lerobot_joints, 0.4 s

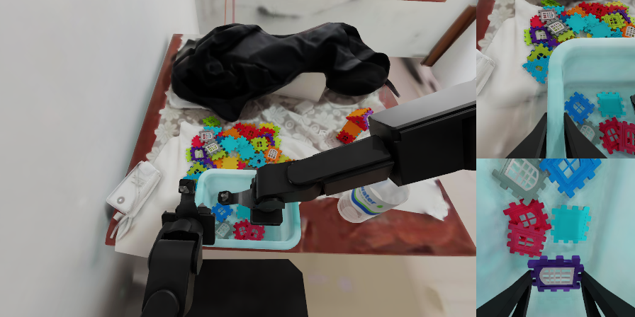R joints -61 21 116 -106 -55 -10 66, 368 -42 71, 0 0 -100, 100 -3 0, 52. L joints -28 -3 -24 122 -11 19 -51, 362 114 120, 70 -3 -71, -4 -100 0, 16. Torso joints 0. Base. Camera 216 25 609, 50 -1 -87, 0 -100 1
{"right_j1.pos": -60.6, "right_j2.pos": 21.2, "right_j3.pos": 115.6, "right_j4.pos": -105.8, "right_j5.pos": -54.9, "right_j6.pos": -10.2, "right_j7.pos": 66.3, "right_grip.pos": 52, "left_j1.pos": -27.5, "left_j2.pos": -2.8, "left_j3.pos": -23.8, "left_j4.pos": 121.8, "left_j5.pos": -10.5, "left_j6.pos": 19.1, "left_j7.pos": -50.8, "left_grip.pos": 16, "t1.pos": 0.0, "forward.pos": 0.0, "left.pos": 0.0, "turn_left.pos": 0.0}

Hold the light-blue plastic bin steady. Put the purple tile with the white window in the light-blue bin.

{"right_j1.pos": -57.6, "right_j2.pos": 21.2, "right_j3.pos": 114.3, "right_j4.pos": -102.6, "right_j5.pos": -53.6, "right_j6.pos": -8.9, "right_j7.pos": 65.5, "right_grip.pos": 47, "left_j1.pos": -27.5, "left_j2.pos": -2.8, "left_j3.pos": -23.8, "left_j4.pos": 121.8, "left_j5.pos": -10.5, "left_j6.pos": 19.1, "left_j7.pos": -50.8, "left_grip.pos": 11, "t1.pos": 0.0, "forward.pos": 0.0, "left.pos": 0.0, "turn_left.pos": 0.0}
